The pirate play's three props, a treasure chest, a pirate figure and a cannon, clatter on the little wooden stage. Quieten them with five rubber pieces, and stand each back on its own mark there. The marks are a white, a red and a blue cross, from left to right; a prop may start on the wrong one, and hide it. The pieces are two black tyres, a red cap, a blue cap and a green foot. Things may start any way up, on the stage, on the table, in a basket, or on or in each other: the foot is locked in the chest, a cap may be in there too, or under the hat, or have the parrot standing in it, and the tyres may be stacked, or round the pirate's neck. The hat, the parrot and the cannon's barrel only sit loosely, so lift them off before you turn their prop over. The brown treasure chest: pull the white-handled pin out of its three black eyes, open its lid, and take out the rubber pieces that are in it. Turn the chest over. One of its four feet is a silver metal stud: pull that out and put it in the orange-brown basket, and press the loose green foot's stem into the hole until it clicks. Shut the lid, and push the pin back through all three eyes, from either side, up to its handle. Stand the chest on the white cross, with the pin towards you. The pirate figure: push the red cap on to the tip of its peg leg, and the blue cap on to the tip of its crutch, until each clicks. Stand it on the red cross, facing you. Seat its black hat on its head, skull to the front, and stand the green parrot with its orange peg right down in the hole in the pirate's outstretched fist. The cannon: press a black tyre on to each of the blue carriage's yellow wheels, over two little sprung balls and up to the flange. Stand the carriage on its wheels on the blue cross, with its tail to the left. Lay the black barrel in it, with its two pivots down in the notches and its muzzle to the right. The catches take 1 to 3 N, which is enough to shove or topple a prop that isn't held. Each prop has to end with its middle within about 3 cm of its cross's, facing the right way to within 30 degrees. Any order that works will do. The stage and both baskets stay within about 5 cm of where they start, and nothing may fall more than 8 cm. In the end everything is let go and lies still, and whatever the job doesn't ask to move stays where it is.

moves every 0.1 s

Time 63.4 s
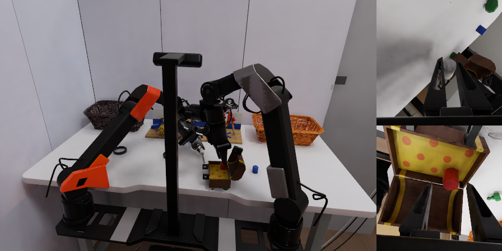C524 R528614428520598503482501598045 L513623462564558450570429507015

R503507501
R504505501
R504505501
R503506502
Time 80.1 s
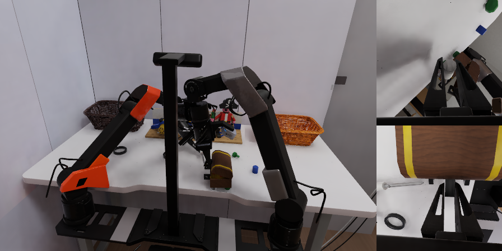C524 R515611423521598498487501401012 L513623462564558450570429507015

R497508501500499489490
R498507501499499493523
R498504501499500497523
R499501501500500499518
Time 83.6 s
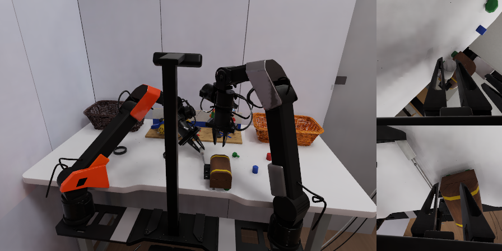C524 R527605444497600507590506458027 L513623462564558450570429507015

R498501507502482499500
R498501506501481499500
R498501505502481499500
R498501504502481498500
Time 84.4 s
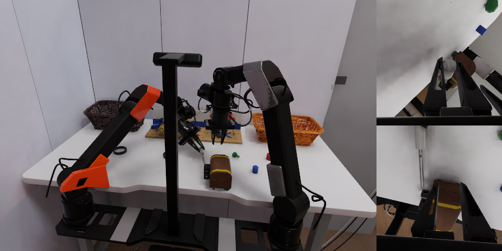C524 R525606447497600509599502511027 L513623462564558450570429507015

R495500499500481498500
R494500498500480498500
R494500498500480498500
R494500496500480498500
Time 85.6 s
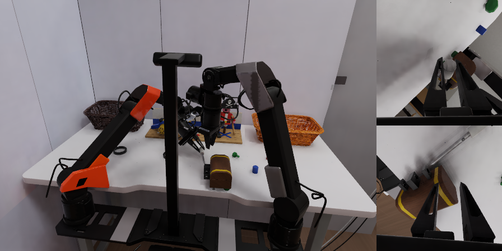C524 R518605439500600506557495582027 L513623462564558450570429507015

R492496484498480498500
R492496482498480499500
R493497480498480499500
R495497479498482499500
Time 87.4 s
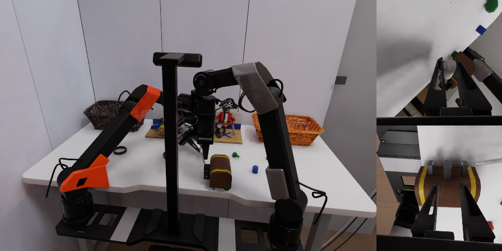C524 R513606424503600500512500599027 L513623462564558450570429507015

R504515497500499502500
R506516496
R504513497
R502511499
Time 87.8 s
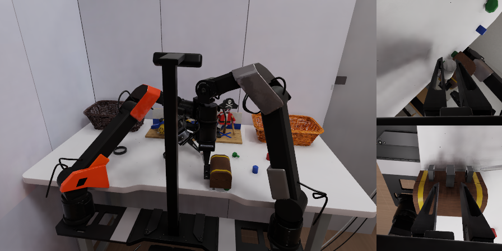C524 R513612423501600500511500599027 L513623462564558450570429507015

R501510500
R501509499
R501506499
R501506499
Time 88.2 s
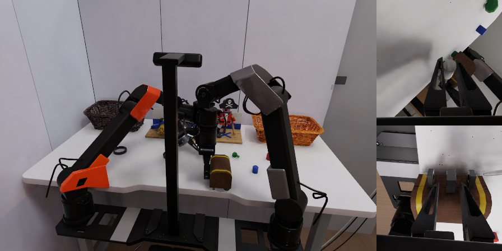C524 R514615422501600500511500599027 L513623462564558450570429507015

R501507500
R501508500
R501505500
R500502500499500500473
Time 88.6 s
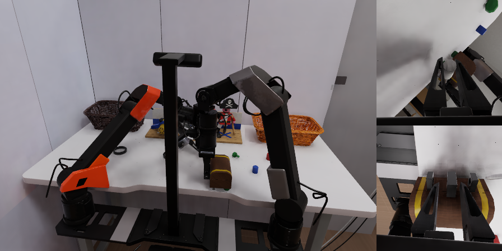C524 R514617422501600500511500599020 L513623462564558450570429507015

R500500500499500500473
R500500500499500500486
R500500500500500500489
R501501500500500500489
R501500500500500500489
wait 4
L504500501500501496490
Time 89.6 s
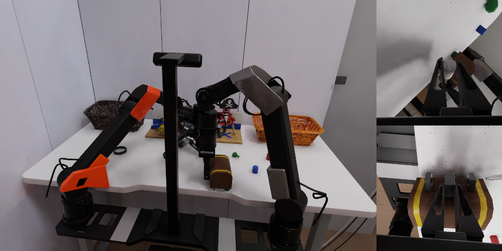C524 R514617422501600500510500599012 L513622462564557449569428507015

L509499502501503492490
L512500504501504489490
L512501504501504489490
L511502504501503490490
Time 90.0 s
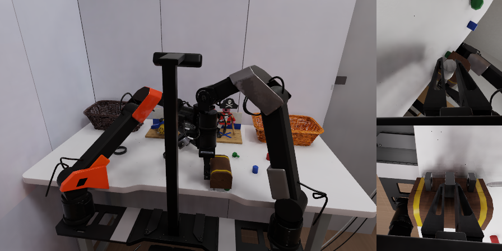C524 R514617422501600500511500599012 L517621462569548446559419503015

L508502504500502493490
L504502500500501495490
L503501496500501497490
L501501492500501498490
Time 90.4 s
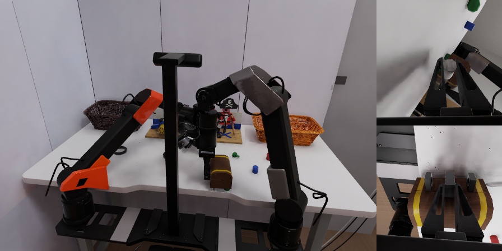C524 R514617422501600500511500599012 L519623463571544446554416502015

L502497492500501496490
L502496494
L501497496
L501498498
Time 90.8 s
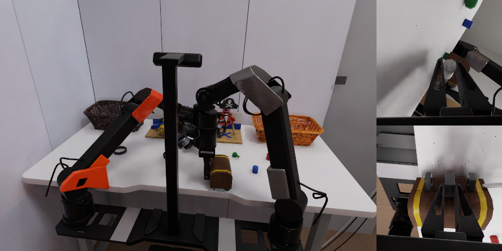C524 R514617422501600500511500599012 L519622461572542445552414502015

L501498499
L501498499
L501498499
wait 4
L498498497503502500490
L497497493505503500490
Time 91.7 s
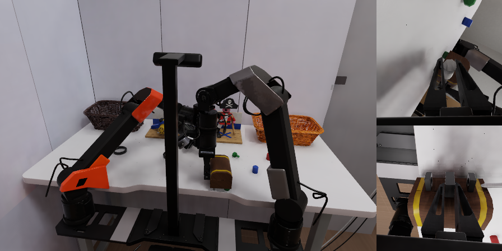C524 R514617422501600500511500599012 L519621460572543445551414500015

L498496492504502500490
L498498492
L498500493
L498501493
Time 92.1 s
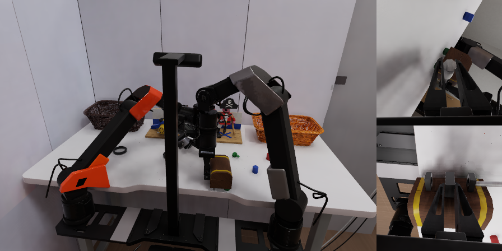C524 R514617422501600500511500599012 L519620458571544445551414497015

L499501492
L500500491
L500500488
L499499485
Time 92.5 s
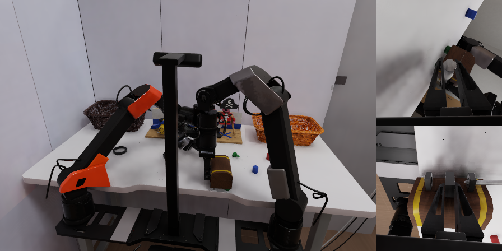C524 R514617422501600499511501599012 L518621454571544445551414497015

L499499484
L499499485
L499499485
L499499485
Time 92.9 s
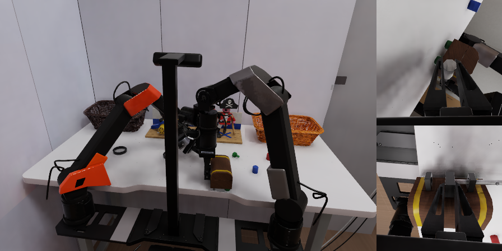C524 R514617422501600499511501599012 L518621448571544445551414497015

L499499485
L499499485
L498499485
L499499487
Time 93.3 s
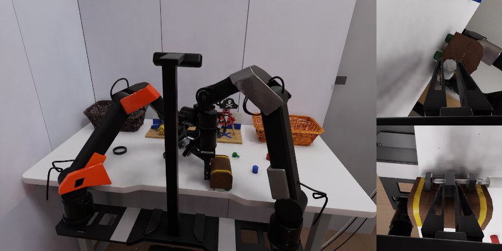C524 R514617422501600499511501599012 L518621443571544445551414497015

L499499490
L499500492
L499500490
L500500491
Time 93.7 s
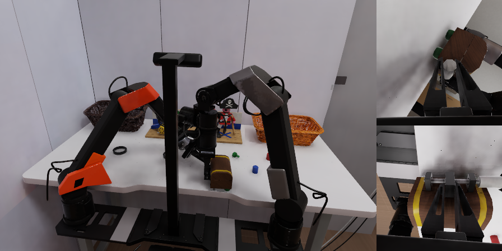C524 R514617422501600499510501599012 L517621440571544445551414497015

L500500492
L499500494
L500499495
L500500496
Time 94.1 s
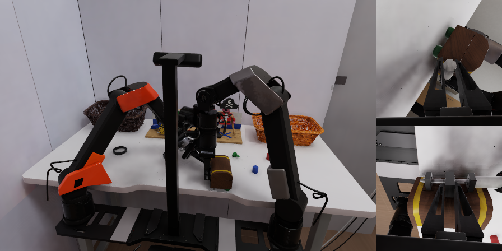C524 R514617422501600499510501599012 L517621439571544446551414497015

L500500496
L500500496
L500500496
L500500496
L500500497
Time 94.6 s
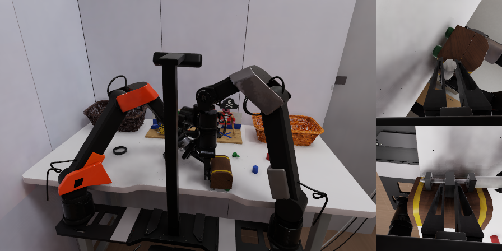C524 R514617422501600499510501599012 L517621439571544446551414497015

L501500498
L501500498
L500500498
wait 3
L500500499500501500514
L500500499500501500513
L500500499500500500510
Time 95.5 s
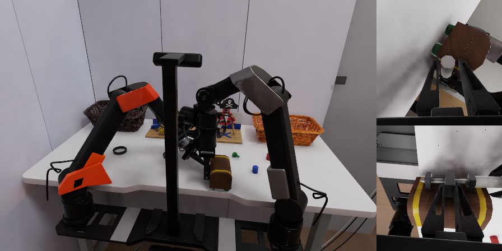C524 R514617422501600499510501599012 L517621437570544444551414496025

L500500504
L500501504
L499501503
L499501503
L500500503
L500500502
hold
L493496507
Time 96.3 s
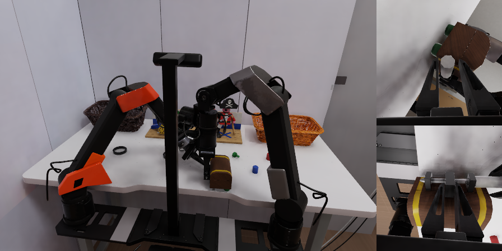C524 R514617422501600499510500599012 L517621437570544444551414496026

L486492513
L482488517
L483486516
L489490509
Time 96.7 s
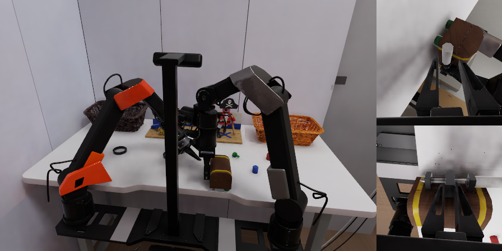C524 R514617422501600499510500599012 L511617442571545445551414496026

R500500500500500500520 L496495504
R499500500500500500520 L499498501
R499500500500500500516
hold
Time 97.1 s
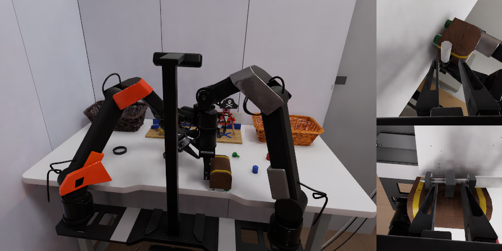C524 R514617422501600499510500599030 L510617443571544445551414496026

hold
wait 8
R501493499
R501487499
R499485500500499501500
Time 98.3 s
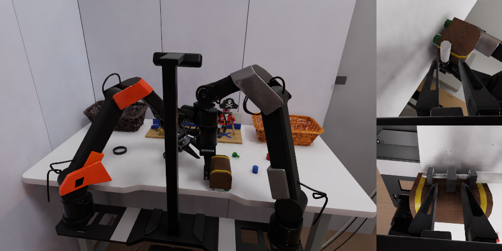C524 R514615422502600499510501599030 L510616443571544445551414496026

R498487500
R499489500
R499490500
R499490501
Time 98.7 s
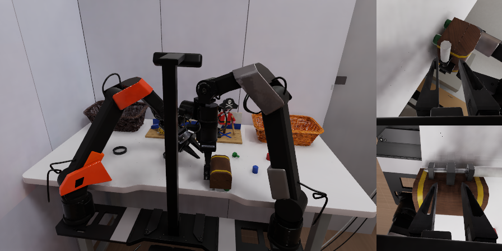C524 R514611422502600499510501599030 L510616443571544445551414496026

R499491501
R499491501
R499494500
R498497500
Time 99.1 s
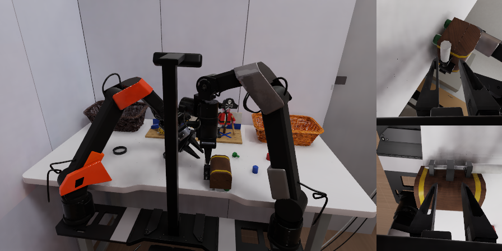C524 R514609422502600499510501599030 L510616443571544445551414496026

hold
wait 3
R509493506500503499500
R519487512500507499500
R527484518500509499527
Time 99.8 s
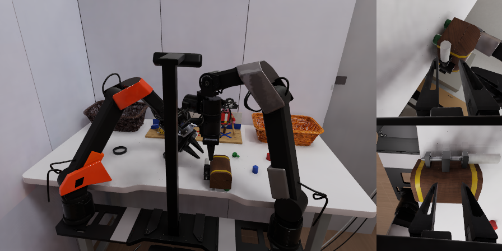C524 R519606424503600498515502599036 L510616443571544445551414496026

R529483519501509499527
R530483520501509499516
R519488513500506500500
R520490513500506501500
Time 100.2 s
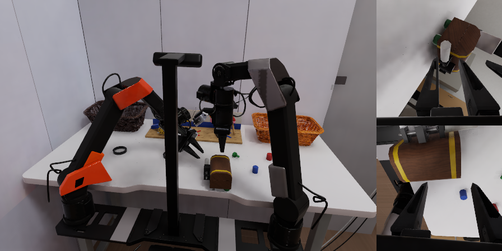C524 R529601431504600498525501597057 L510616443571544445551414496026

R525490516499506501500
R531487520499509500500
R520490513499506500500
R516494517500504503500
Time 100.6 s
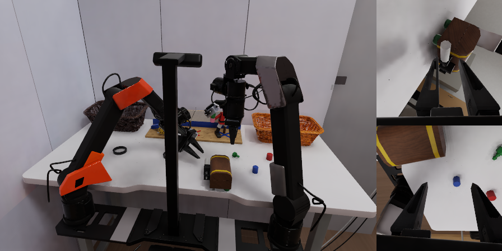C524 R538596436502600497532502595057 L510616443571544445551414496026

R518496524501504505500
R524496532501507506500
R515498521500505504500
R513501523500503504500
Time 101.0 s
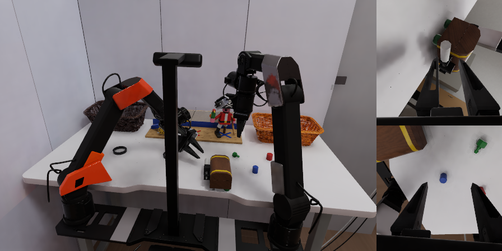C524 R545594445495600499537503593057 L510616443571544445551414496026

R513502527501501507500
R518503536502503509500
R512504525501502506500
R511505526502501507500
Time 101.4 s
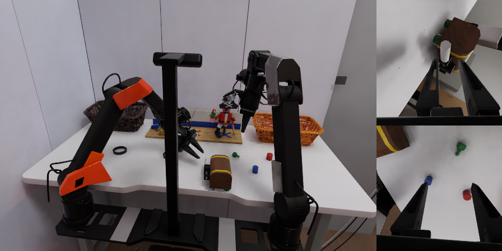C524 R550594455485599502537504593057 L510616443571544445551414496026

R511506530503500510500
R516507537503501512500
R515509539504500514500
R514510539504500515500
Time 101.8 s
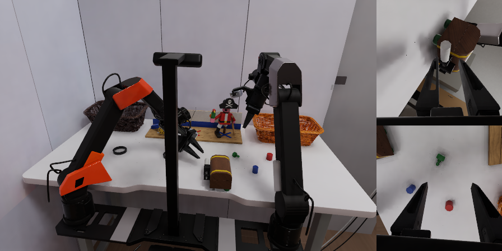C524 R555595468467594508535504594057 L510616443571544445551414496026

R511509529503501511500
R510509530504501512500
R508507533507499516500
R509506536508500518500
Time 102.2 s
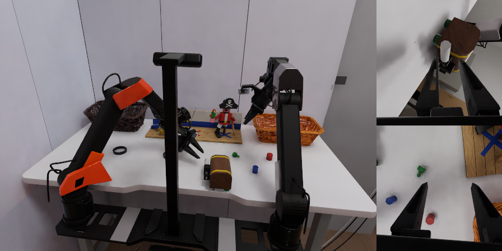C524 R557596479448584516533502594057 L510616443571544445551414496026

R511507534506501518500
R507505530506501518500
R505505527505502519500
R503502522503503519500
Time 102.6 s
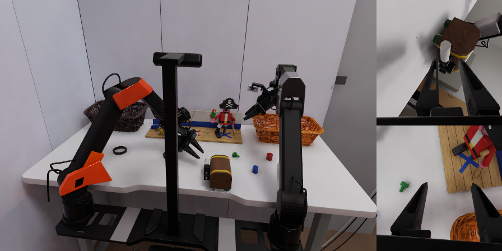C524 R559595490429566524534502594057 L510616443571544445551414496026

R502500519502503519500
R499498520503502519500
R497497522503503519500
R493498523503502516500
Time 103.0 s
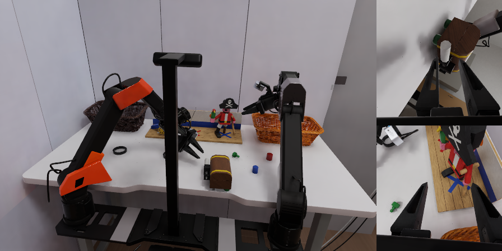C524 R558591498415543530536505593057 L510616443571544445551414496026

R490498519503500512500
R489499516503500509500
R491501513502500507500
R489503507500499504500
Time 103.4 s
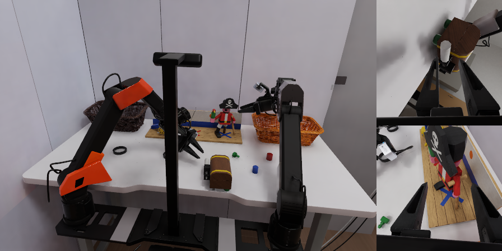C524 R556592504411532532536508593057 L510616443571544445551414496026

R490500504
R490500503
R492501502501500501500
R492501502
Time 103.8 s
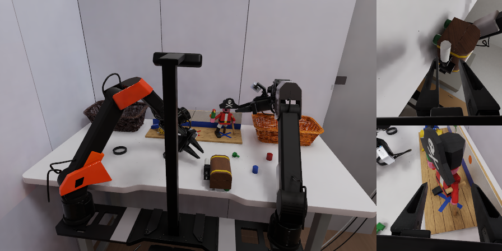C524 R553592506410530532536507593057 L510616443571544445551414496026

R492501501
R492500501
R495500500
R498500500
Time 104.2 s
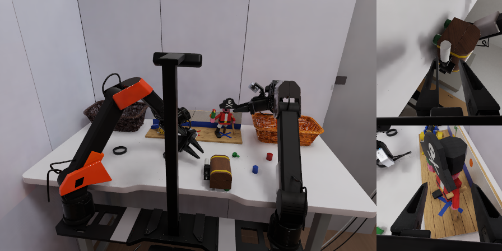C524 R551592506410530532536507593057 L510616443571544445551414496026

hold
hold
R491503502500500501500
R485505505
R485504502
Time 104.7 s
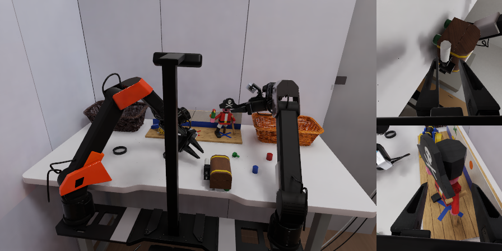C524 R547593508410529532536507593057 L510616443571544445551414496026

R488503502
R490503503
R490503503
R490503501
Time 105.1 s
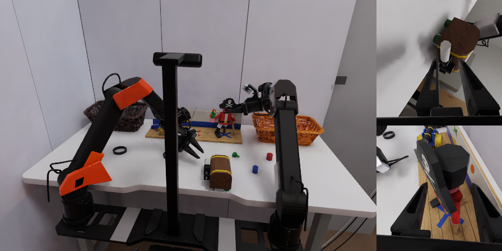C524 R544594509410529532536507593057 L510616443571544445551414496026

R493502501
R494501501
R493502502
R492503502
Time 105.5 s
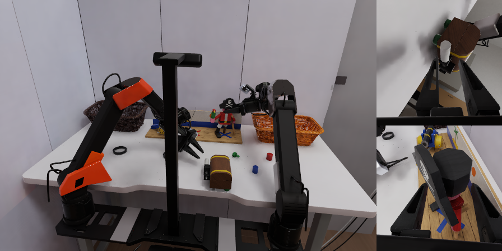C524 R541595510410529532536507593057 L510616443571544445551414496026

R494502501
R497501500500500500460
R499501500499500500460
R500501499500500500460
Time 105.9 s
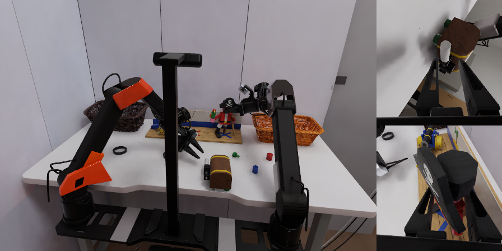C524 R540595510410529532536507593037 L510616443571544445551414496026

R500501499500500500464
R500500500500500500464
R500500500500500500464
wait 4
R499494500 L504498502503501498500
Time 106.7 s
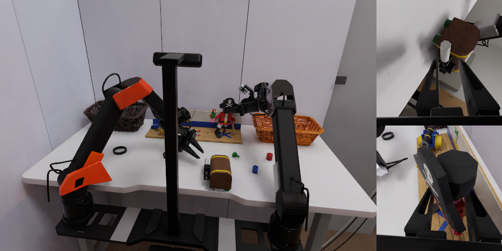C524 R540595510410529532536507593037 L510616443571544445551414496026

R499489500 L507495503507502496500
R499484500 L513492505511504492510
R499479500 L517491505514505490510
R500484501 L520490504515506489506
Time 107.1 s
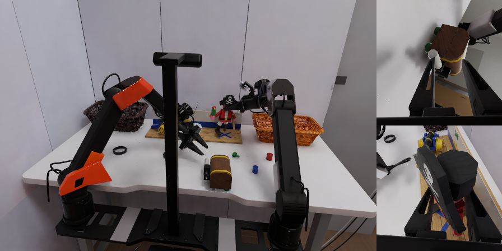C524 R540591510410530532536508593037 L515612445573544447539410480035

R499491501 L520491503515506490500
R500497500 L521492502515506490500
R499498500 L522493501514507489500
R499497500 L523494499514507489500
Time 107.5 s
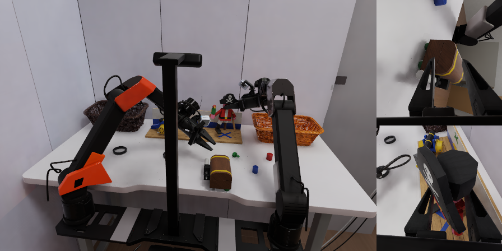C524 R540590510410530532536508593037 L523608445575542450522412459035

R499497500 L523496499514507489500
R499497500 L523496497514507489500
R500497500 L524497497513507489500
R500498500 L525498495513508489500
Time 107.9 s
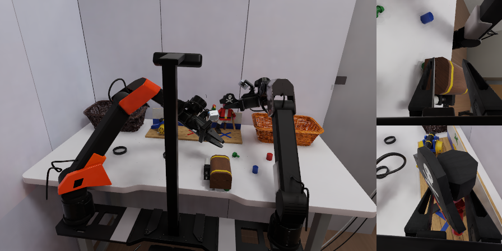C524 R540590510410529532536508593037 L532605444577539449503419441035

L525499495513508489500
L525501494513507489500
L526501493513507489500
L526502492513507489500
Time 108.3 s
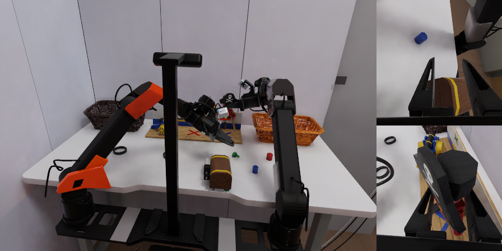C524 R540590510410529532536508593037 L541603441578536448483432428035

L526504492513507489500
L526506492513507489500
L527507491513506489500
L527508491514506489500
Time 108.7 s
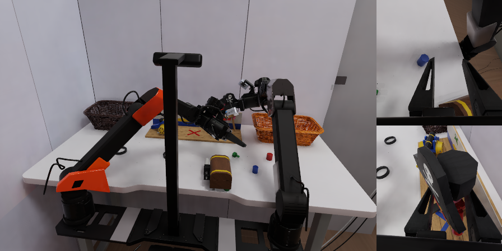C524 R540590510410529532536508593037 L550603438579532447466451420035

L526509490514506489500
L526511491514505489500
L525513491514505489500
L523516491512504490500
